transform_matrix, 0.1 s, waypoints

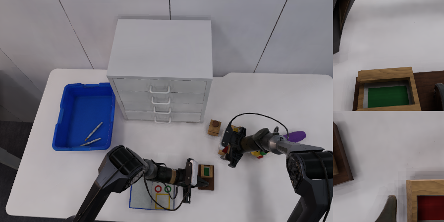R 335 -195 34, 16 39 -90, 93 -37 0, 70. L 197 -101 28, -9 -90 -43, -99 10 -1, 0. Camera 1 7 1014, 46 4 -89, 2 -100 -4
right matrix: 0.329 0.931 0.160 0.335 0.843 -0.366 0.395 -0.195 0.426 0.005 -0.905 0.034; gripper: 0.070
left matrix: -0.053 -0.995 -0.088 0.197 -0.431 0.102 -0.897 -0.101 0.901 -0.009 -0.434 0.028; gripper: 0.000

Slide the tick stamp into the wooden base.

right matrix: 0.321 0.936 0.144 0.334 0.848 -0.352 0.397 -0.193 0.422 -0.006 -0.906 0.030; gripper: 0.071
left matrix: -0.032 -0.994 -0.101 0.189 -0.502 0.103 -0.859 -0.088 0.864 0.023 -0.502 0.005
